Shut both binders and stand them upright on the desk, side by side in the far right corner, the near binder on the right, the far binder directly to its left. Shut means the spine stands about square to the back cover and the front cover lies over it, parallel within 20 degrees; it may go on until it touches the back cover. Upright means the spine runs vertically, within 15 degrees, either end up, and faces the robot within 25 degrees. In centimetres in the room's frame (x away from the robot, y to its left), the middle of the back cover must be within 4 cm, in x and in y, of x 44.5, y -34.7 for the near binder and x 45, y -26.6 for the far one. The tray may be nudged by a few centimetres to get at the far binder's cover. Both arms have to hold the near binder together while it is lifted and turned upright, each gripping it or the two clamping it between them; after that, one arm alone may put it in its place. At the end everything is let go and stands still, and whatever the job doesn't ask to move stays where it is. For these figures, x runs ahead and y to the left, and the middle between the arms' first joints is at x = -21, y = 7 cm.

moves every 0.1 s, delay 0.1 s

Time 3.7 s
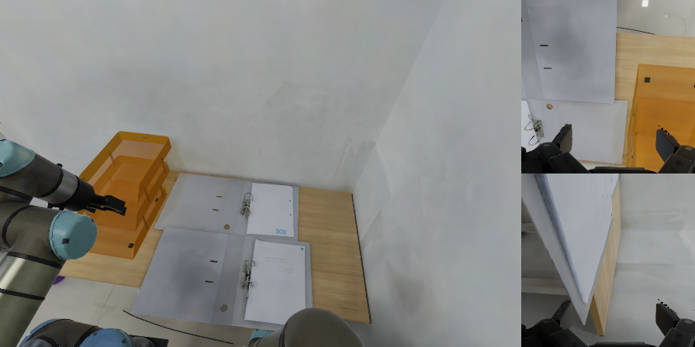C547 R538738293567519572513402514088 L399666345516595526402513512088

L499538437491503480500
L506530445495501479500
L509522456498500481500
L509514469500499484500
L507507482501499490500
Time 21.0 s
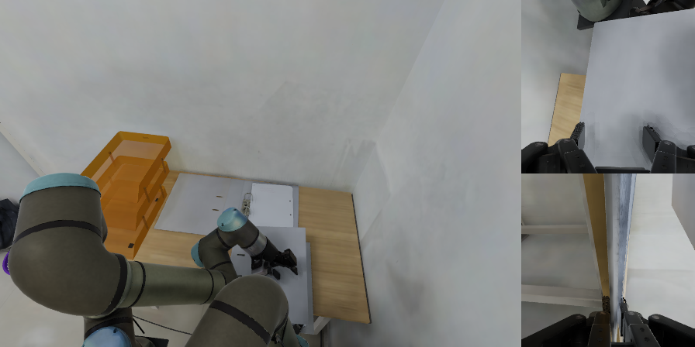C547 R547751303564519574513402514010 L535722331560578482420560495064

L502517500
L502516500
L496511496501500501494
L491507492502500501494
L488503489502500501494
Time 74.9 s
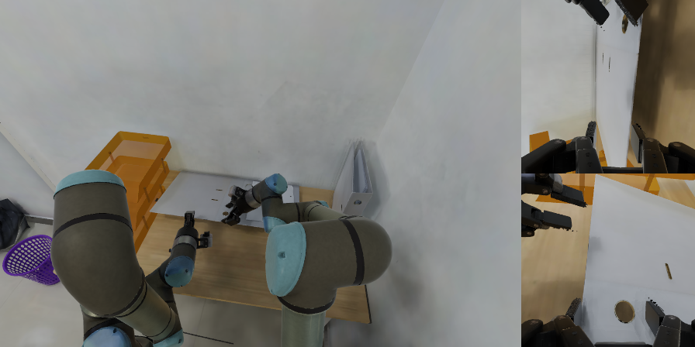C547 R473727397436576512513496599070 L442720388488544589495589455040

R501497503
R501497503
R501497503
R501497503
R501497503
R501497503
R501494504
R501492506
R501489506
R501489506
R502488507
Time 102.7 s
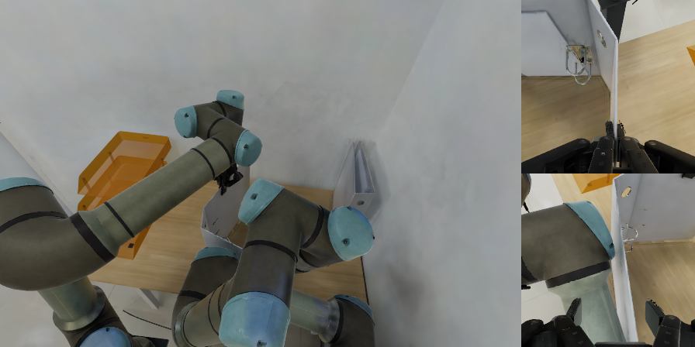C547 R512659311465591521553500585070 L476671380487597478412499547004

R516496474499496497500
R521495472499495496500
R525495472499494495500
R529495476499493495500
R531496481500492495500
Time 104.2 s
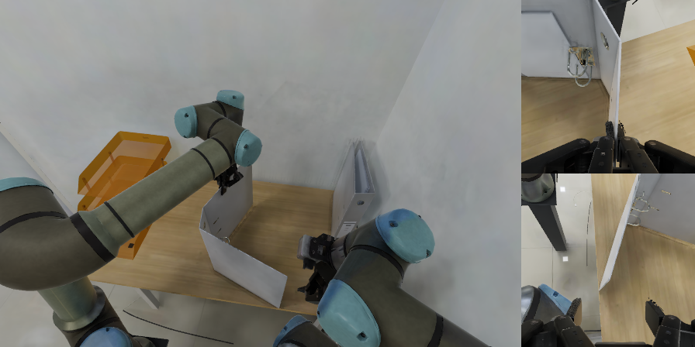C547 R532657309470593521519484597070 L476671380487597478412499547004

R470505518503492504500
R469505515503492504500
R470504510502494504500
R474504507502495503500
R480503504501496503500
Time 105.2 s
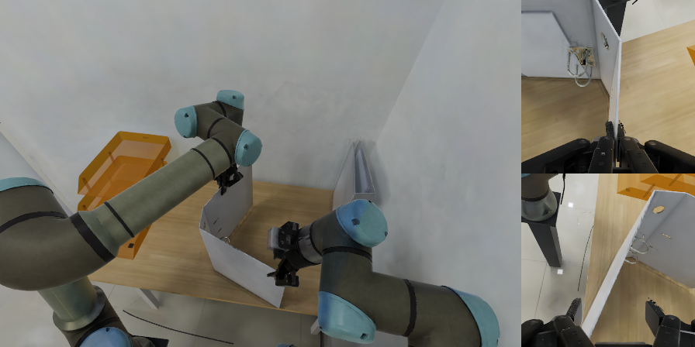C547 R515659316461589522507479598070 L476671380487597478412499547004

hold
R499502503497506501495 L502502504499499501496
R498505506494512502495 L504503508497499501496
R497507509492517503490 L506505512496499502496
R497507509492516503495 L506505512496500502496
R497507509492516503490 L505505510497500502496
R498507509492516502494 L503504507497500501496
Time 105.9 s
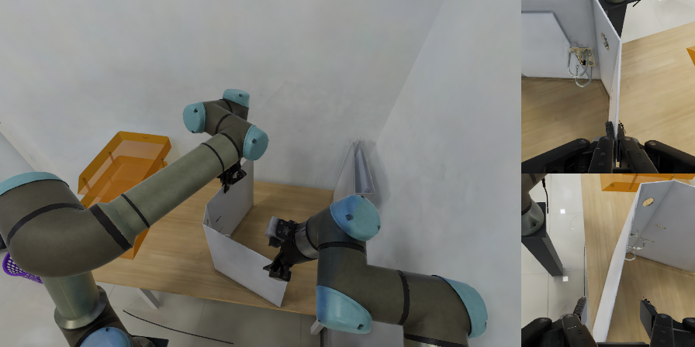C547 R514661320461590521529491595059 L479673384485595473411499547004

R498508509492517502489 L501502504498500501514
R497507509493516503494 L500501502499500500514
R496509506495510502491 L500501501503500498516
R496509504498504501500 L500502501507501496506
R496509502 L500501500508501496500
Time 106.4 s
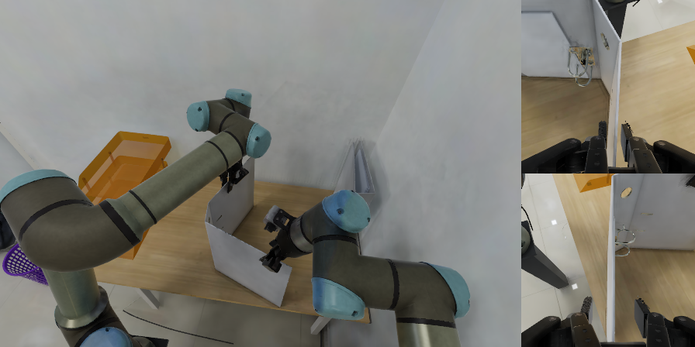C547 R513665323462591520547500588045 L479674386487596475412500547020

R497508502 L500501500508501496500
R497508501 L500501501509500496500
R498508501 L500501501509501495500
R498506501 L500501501508501495500
R498506501500500500490 L500501500508501495500
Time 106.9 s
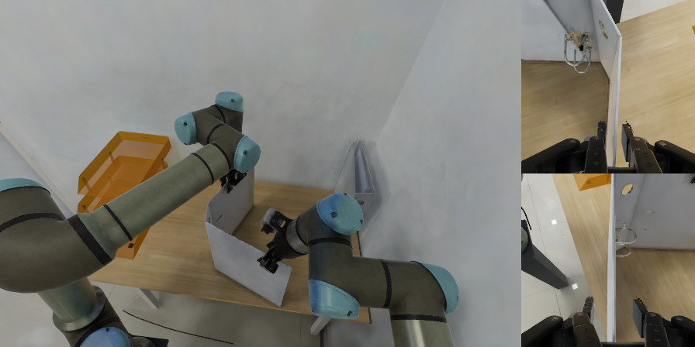C547 R512668324462590520547500588044 L480674386494599488412500548020

R498506500500500500490 L500501500508500496500
R498506500500500500490 L500501500508500496500
R498504500 L500502501507501496500
R498504501 L500501500507501497500
R499504501500500500494 L500501500506501497500
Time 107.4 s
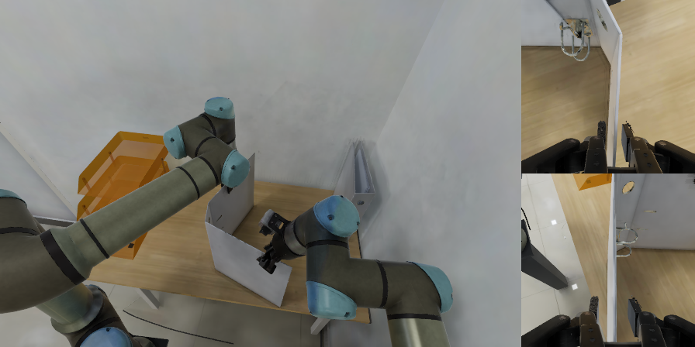C547 R511670324462590520547500588034 L480675386500600501413500549020

R499504500500500500494 L500501500505500497500
R499503500500500500495 L500501501505500497500
R499503500 L500501501505500498500
R499503500 L500501500505500498500
R499504500 L500501500504501498500
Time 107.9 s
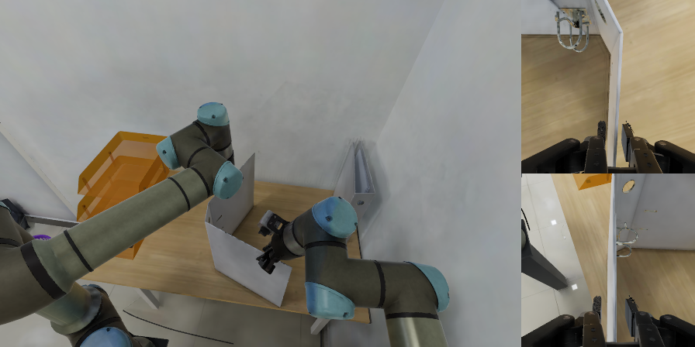C547 R511671325462590520547500588028 L480675387505599509413500549020

R499503500 L500501500504501497500
R499503501500500500494 L500501501505501497500
R499503500500500500494 L500501500506500497500
R499504500500500500494 L500501500506500498500
R499504500 L500501500505500497500
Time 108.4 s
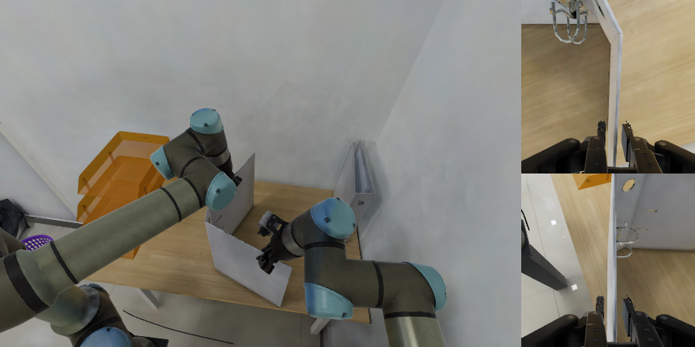C547 R510672325462590520547500588022 L480675387509598517413500550020

R499503500 L500501501505501497500
R499502500500500499486 L499501500503500498488
R500501500500500499486 L499501500501500500488
R500501500500500500487 L500501500500500500488
hold
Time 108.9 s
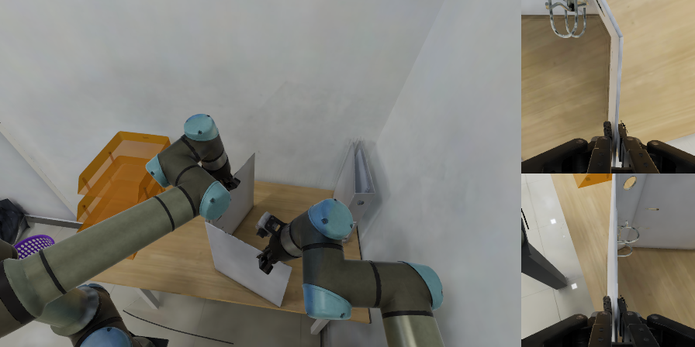C547 R510673325463591520547500588008 L480675387512597521414500550008

hold
hold
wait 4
R500500500500500500492 L499500500500500500492
R500500500500500500492 L500500500500500500492
R500500500500500500493 L500500500500500500493
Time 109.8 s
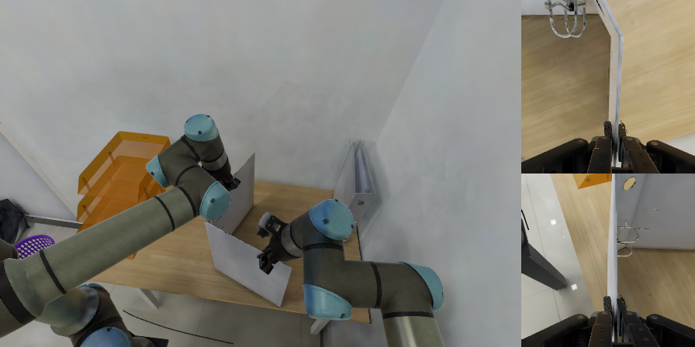C547 R510673325462590520547500588004 L480675387512597521414500551004

hold
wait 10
R503499502500498500496 L500499499
R505498505500496500496 L500498498
R509497509500493500496 L501497496
R510496511500491500496 L502496495
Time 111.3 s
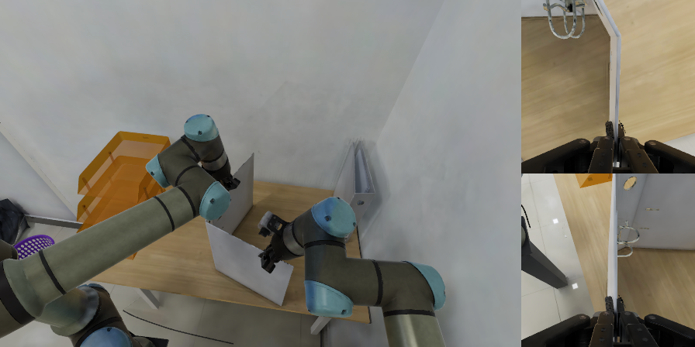C547 R511673326462590518543500590004 L480675387512597522414499550004

R510496510500492500496 L503497495
R509496510500492500496 L503497496499501500496
R509496511500492500496 L503497495
R508496511500492500496 L503496496
R508496511500492500496 L503497495
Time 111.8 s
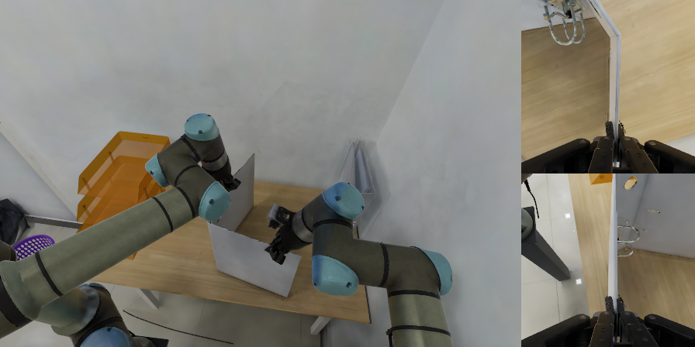C547 R516672331460591513531501595004 L481674385512597521414500551004

R508496511501491500496 L502496495
R508496511501492500496 L503496495500501500496
R507497511501492500496 L503497495
R507497513500491500496 L503498495
R507497513500491500496 L503497496
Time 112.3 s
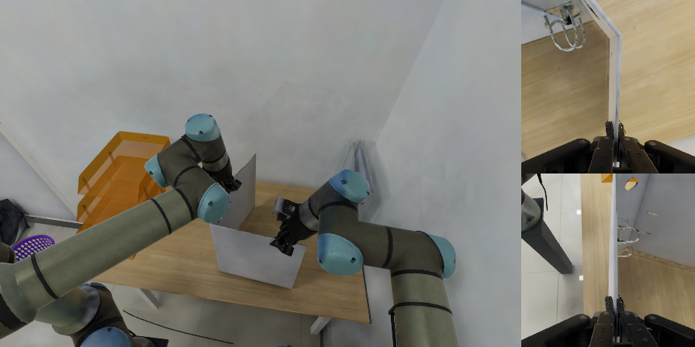C547 R519671335458591508518500598004 L481673383512597521414499552004

R507497513500491500496 L503498495500501499496
R507498513500491500496 L503498495
R506498512500492500496 L503498495
R505498512500491500496 L503498495
R505498513501491500496 L503498494500501500496
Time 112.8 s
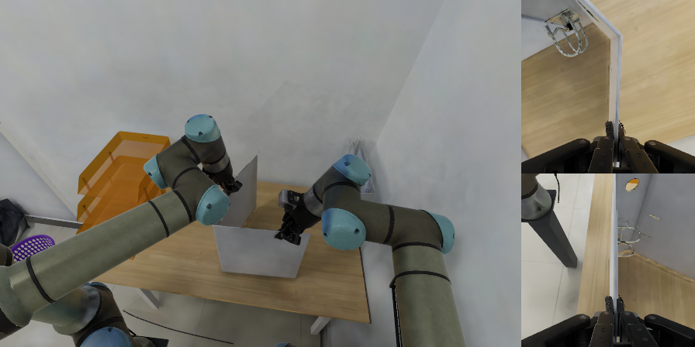C547 R522670340458591501505501600004 L482672381512597521415500552004

R505498513501491500496 L502498495
R505498513500491500496 L502499495
R504497515500490500496 L502499495
R503498514500491500496 L503499494500501500496
R502498514500491501496 L503498495
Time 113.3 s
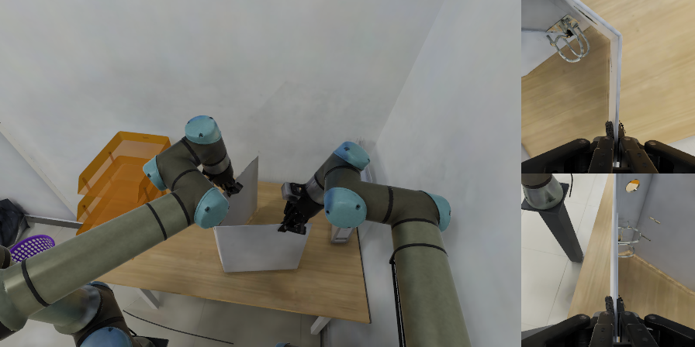C547 R525669347458591495489500599004 L483671379512597521415499553004

R502498514500490500496 L503498494
R502497514500491500496 L502498495
R501498513501491500496 L503498494500501499496
R501498514500490500496 L503499494
R500498514501490500496 L503499495
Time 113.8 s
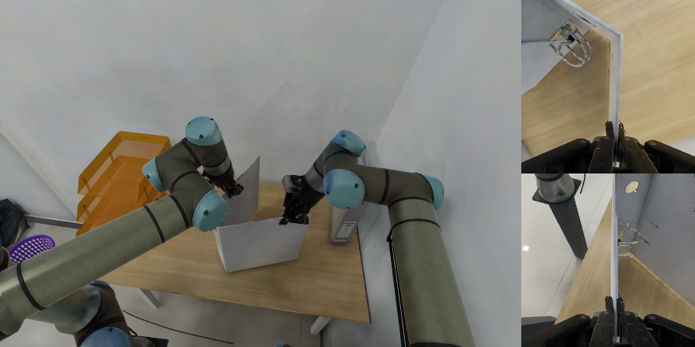C547 R526669353459591489475500597004 L484671377513597521416499554004

R499498514500490500496 L503498495500501500496
R499498514500490500496 L503498495
R499498513500490500496 L503498494
R498498513500491500496 L503498495500501499496
R497498514500490500496 L503498494
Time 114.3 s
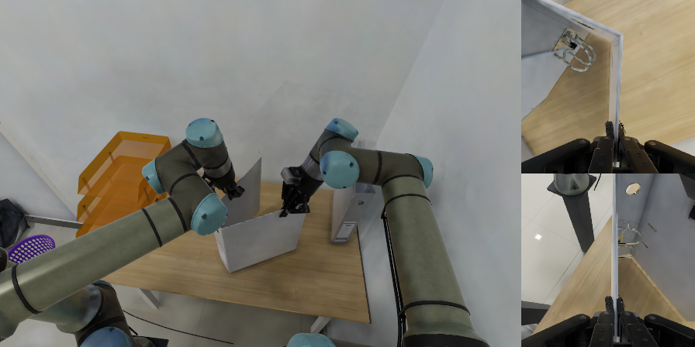C547 R525668358461591483461500592004 L484670375513597521416499555004

R497498514500490500496 L503498495
R496498513500490500496 L503498495500501500496
R496498513500490500496 L503498495
R496498513500490500496 L503498495
R495498513501490500496 L503498494
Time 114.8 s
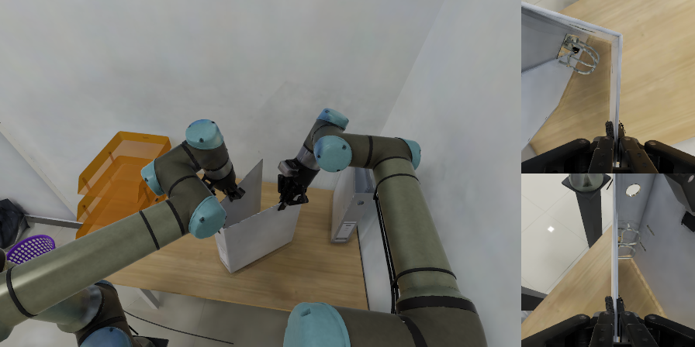C547 R524667365465591477447501584004 L485670373513597521417499556004

R494498513501489501496 L503498494500501500496
R494499512500490500496 L502498494
R493499512500490500496 L503498495
R493499511500491500496 L502498495499501499496
R493498512500490500496 L503497495
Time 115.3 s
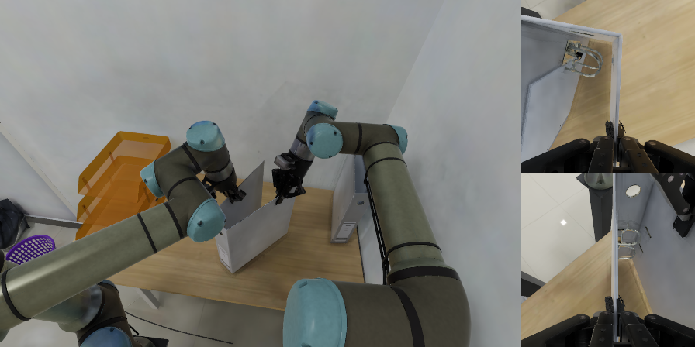C547 R521667370468591472434500575004 L486669371513597520418499557004

R493498510500491500496 L503497495
R493498510500491500496 L502498496
R493499508500492500496 L503498496501501500496
R494499508500493500496 L502498496
R496500504500496500496 L502498497
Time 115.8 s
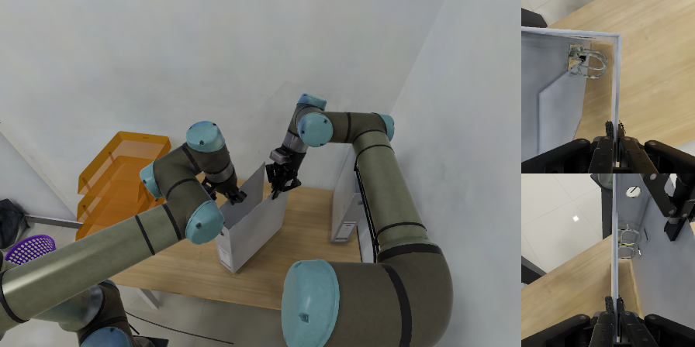C547 R518666374472591468425500566004 L487669369513597520418499558004

R496500504500496500496 L501498498
R496500504500496500496 L502498497
R495499505500495500496 L502498497
R495499505500496500496 L502498497
R495499504500496500496 L502498498
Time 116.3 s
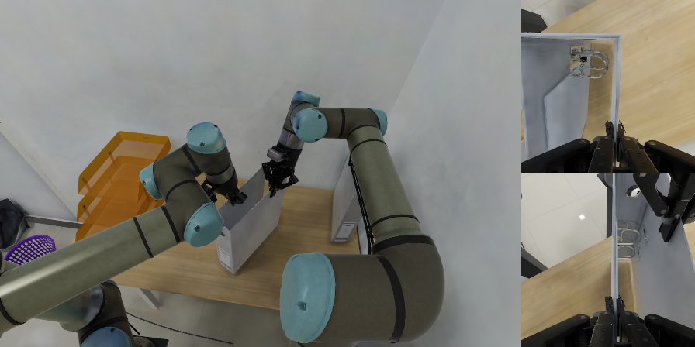C547 R517666376474590466421500561004 L487668368513597520418499558004

R496500504500496500496 L502499498
R496500503500496500496 L502499498500501499496
R497500503 L501499498
R497499502500498500496 L501498498
R498499502500498500496 L502498499
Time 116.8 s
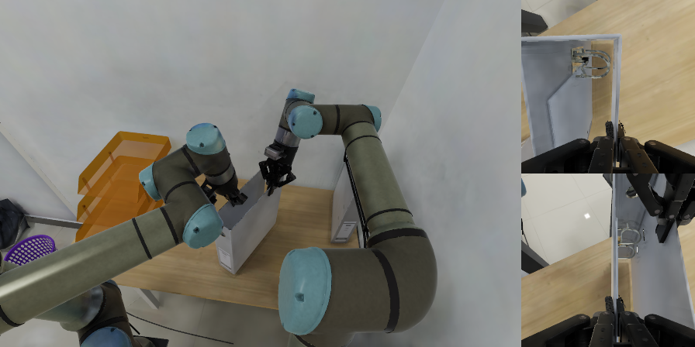C547 R515666377476590465418501557004 L487668367514597520419499558004

R498500503 L502498499
R497500503500497500496 L502499499
R497500503 L502499499
R497499502500497500496 L502499498
R498499502 L501498499
